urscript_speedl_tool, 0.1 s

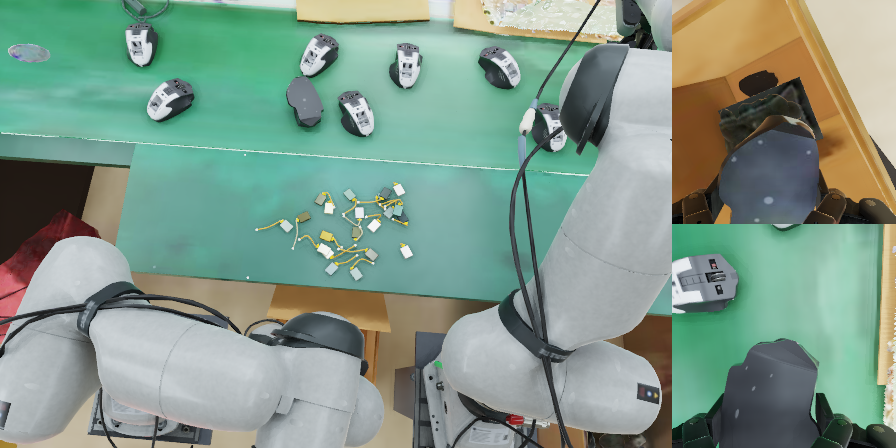R 607 851 639, 0 100 0, 15 0 99, 72. L -41 1283 60, -6 98 18, -52 12 -85, 73. Camera 975, 0 95 31, 100 0 0

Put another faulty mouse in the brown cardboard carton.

speedl(in_tool([0.005, -0.004, -0.001, 0.00, 0.00, 0.00]), a=5) # right
rq_move(126) # right
speedl(in_tool([0.000, 0.000, 0.000, 0.00, 0.00, 0.00]), a=5) # left
rq_move(128) # left
